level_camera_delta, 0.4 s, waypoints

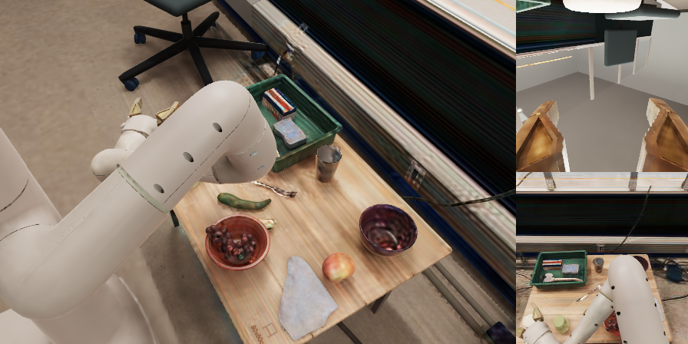R -276 714 872, 19 -1 98, -98 0 19, 116. Camera 917, 0 76 65, 100 0 0

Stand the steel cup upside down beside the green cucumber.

R642536487490511501501
